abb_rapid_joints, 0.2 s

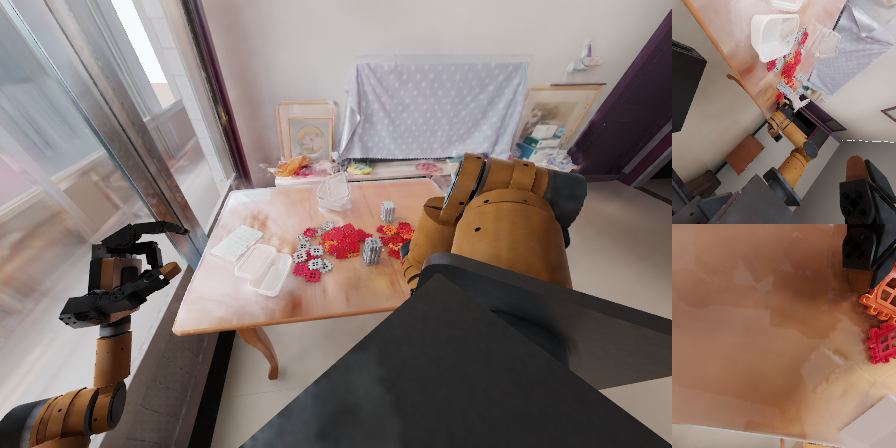R joints -86 93 63 99 92 -113 81, 300 -722 15, 11 -15 -98, -63 76 -19, 56, tips -94 -75 148, -111 -134 153, -83 -148 152, -37 -90 42, -19 -109 35. L joints -90 -102 -95 94 21 41 89, 523 41 328, -39 -92 2, 92 -38 10, 69, tips -93 70 152, -117 143 154, -92 160 151, -37 91 42, -18 109 35. Torso joints 470. Base. Head -38 42. Camera 79 -39 679, 59 -46 -66, -61 -79 0
T_ROB_R: MoveAbsJ [-86.2,92.8,62.8,99.1,91.6,-113.2,80.7], vmax, fine, tool0;
T_ROB_R: g_MoveTo 55.9;
T_ROB_R: Set_thumb [-94.2,-74.9,147.9];
T_ROB_R: Set_index [-111.0,-134.1,153.5];
T_ROB_R: Set_middle [-82.7,-147.5,151.8];
T_ROB_R: Set_ring [-37.5,-90.5,42.2];
T_ROB_R: Set_little [-18.7,-108.9,35.2];
T_ROB_L: MoveAbsJ [-89.9,-102.4,-94.6,94.2,21.0,41.0,88.6], vmax, fine, tool0;
T_ROB_L: g_MoveTo 69.0;
T_ROB_L: Set_thumb [-93.3,70.3,152.1];
T_ROB_L: Set_index [-117.3,142.9,154.0];
T_ROB_L: Set_middle [-91.9,160.1,151.1];
T_ROB_L: Set_ring [-37.3,90.8,41.6];
T_ROB_L: Set_little [-18.4,109.1,35.0];
Set_torso [469.9];
Set_base [0.0,0.0,0.0];
Set_head [-37.9,42.0];

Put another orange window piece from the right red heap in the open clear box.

T_ROB_R: MoveAbsJ [-86.1,92.6,63.1,99.1,91.5,-113.5,80.8], vmax, fine, tool0;
T_ROB_R: g_MoveTo 55.0;
T_ROB_R: Set_thumb [-94.6,-74.2,148.7];
T_ROB_R: Set_index [-110.9,-134.0,153.5];
T_ROB_R: Set_ring [-37.7,-90.7,42.1];
T_ROB_R: Set_little [-18.8,-109.0,35.3];
T_ROB_L: g_MoveTo 68.0;
T_ROB_L: Set_index [-117.6,143.2,154.0];
T_ROB_L: Set_middle [-92.0,160.2,151.0];
T_ROB_L: Set_ring [-37.3,90.9,41.8];
T_ROB_L: Set_little [-18.4,109.2,35.2];
